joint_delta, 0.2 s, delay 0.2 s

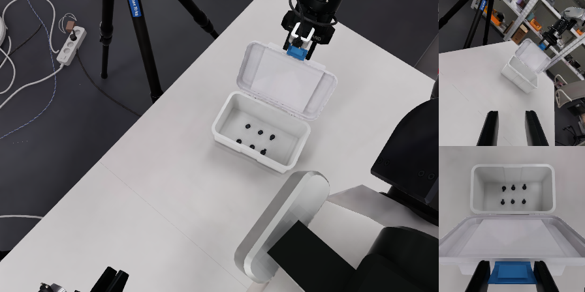R joints -44 -90 51 -63 53 -76 -35, 292 -474 257, -8 41 -91, 98 19 0, 48. L joints -9 74 -30 -102 -17 -44 -7, 276 184 272, 27 -92 -30, -68 -40 61, 28. Camera 151 19 940, 19 -24 -95, -78 -62 0

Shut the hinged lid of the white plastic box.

R515455497401485538550496 L500500500500500500500499
